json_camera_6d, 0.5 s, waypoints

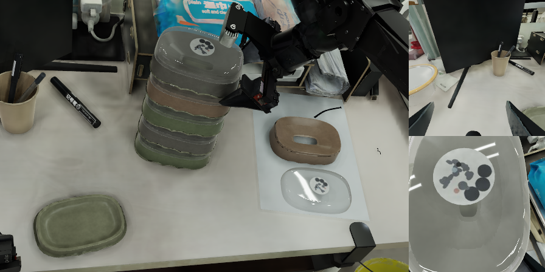R 43 -87 830, -72 33 61, 18 -75 63, 87. L -324 109 647, -31 -70 64, 93 -8 37, 88. Camera 772, 21 -61 -76
{"right": {"position": [0.043, -0.087, 0.830], "rotation": [-0.665, -0.569, -0.484, 0.184, -0.753, 0.632], "gripper": 0.087}, "left": {"position": [-0.324, 0.109, 0.647], "rotation": [0.212, -0.708, -0.674, 0.925, -0.076, 0.371], "gripper": 0.088}}

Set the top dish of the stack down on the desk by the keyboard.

{"right": {"position": [0.042, -0.088, 0.830], "rotation": [-0.667, -0.568, -0.483, 0.185, -0.754, 0.631], "gripper": 0.074}, "left": {"position": [-0.324, 0.109, 0.647], "rotation": [0.212, -0.708, -0.674, 0.925, -0.076, 0.371], "gripper": 0.088}}
